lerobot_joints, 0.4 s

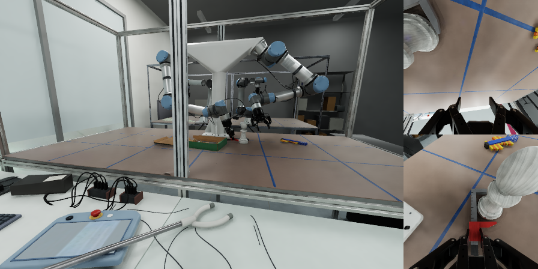R joints 18 -33 68 -62 115 -35, 279 170 32, -18 33 -93, 88 48 0, 26. L joints -14 -85 -126 -93 -59 87, 380 400 133, 61 26 -74, -23 96 15, 75. Camera 1688 256 341, -95 -23 -20, -24 97 0
{"right_j1.pos": 17.6, "right_j2.pos": -32.9, "right_j3.pos": 67.6, "right_j4.pos": -62.4, "right_j5.pos": 115.1, "right_j6.pos": -34.8, "right_grip.pos": 30, "left_j1.pos": -14.3, "left_j2.pos": -85.0, "left_j3.pos": -126.3, "left_j4.pos": -93.1, "left_j5.pos": -58.8, "left_j6.pos": 87.5, "left_grip.pos": 85}

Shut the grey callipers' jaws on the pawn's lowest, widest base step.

{"right_j1.pos": 17.4, "right_j2.pos": -32.6, "right_j3.pos": 66.5, "right_j4.pos": -61.3, "right_j5.pos": 115.0, "right_j6.pos": -34.8, "right_grip.pos": 0, "left_j1.pos": -14.3, "left_j2.pos": -85.0, "left_j3.pos": -126.3, "left_j4.pos": -93.1, "left_j5.pos": -58.8, "left_j6.pos": 87.5, "left_grip.pos": 85}
